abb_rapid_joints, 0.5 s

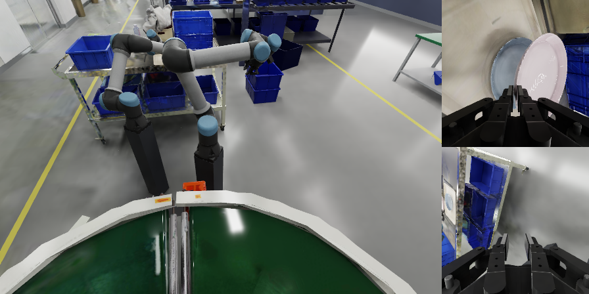R joints -235 -109 102 -63 -54 -32, 388 -365 408, 32 57 -75, -37 -65 -66, 24. L joints -164 -43 65 -154 -96 -83, 849 650 205, 66 8 -74, 74 8 67, 6. Camera -831 -809 976, 65 33 -69, 46 -89 1
T_ROB_R: MoveAbsJ [-235.0,-108.8,102.2,-62.9,-53.7,-32.0], vmax, fine, tool0;
T_ROB_R: g_MoveTo 24.0;
T_ROB_L: MoveAbsJ [-164.3,-42.8,65.3,-154.2,-95.6,-83.1], vmax, fine, tool0;
T_ROB_L: g_MoveTo 5.9;

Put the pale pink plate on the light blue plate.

T_ROB_R: g_MoveTo 23.8;
T_ROB_L: MoveAbsJ [-164.5,-38.2,67.7,-163.3,-95.6,-83.3], vmax, fine, tool0;
T_ROB_L: g_MoveTo 0.0;
